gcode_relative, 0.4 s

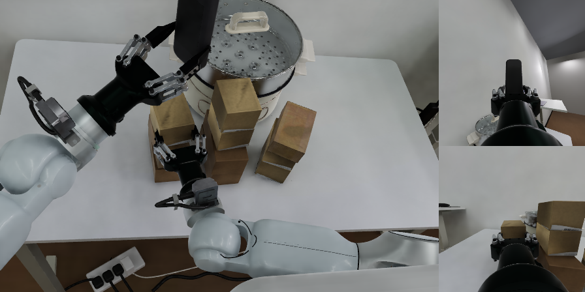R 543 127 160, 97 21 -11, 21 -98 1, 67. L 482 122 471, 57 -76 33, -80 -60 1, 62. Camera 8 202 915, 52 -19 -83, -11 -98 16

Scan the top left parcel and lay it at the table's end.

T1 G91 G1 X-38.2 Y-8.8 Z64.2 A-5.6 B-2.9 C7.3 S26.3
T2 G91 G1 X1.4 Y-25.9 Z32.5 A0.3 B-0.2 C-1.5 S21.2
